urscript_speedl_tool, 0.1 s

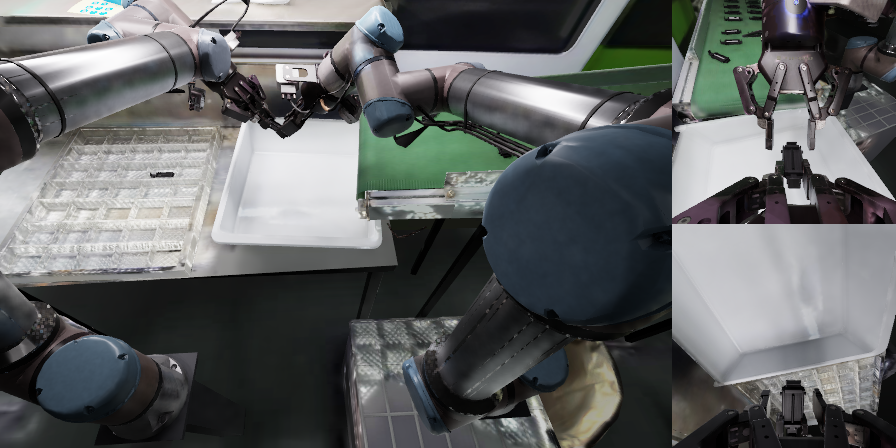R -101 471 611, -61 77 19, -30 0 -96, 48. L -146 467 623, 68 71 -20, -28 0 -96, 22. Camera 749, 3 81 58, 100 -3 0

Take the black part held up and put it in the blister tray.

speedl(in_tool([0.102, -0.119, -0.170, 0.66, 0.14, 0.75]), a=5) # right
rq_move(116) # right
speedl(in_tool([-0.179, 0.055, -0.117, 0.08, -0.01, -0.10]), a=5) # left
rq_move(255) # left
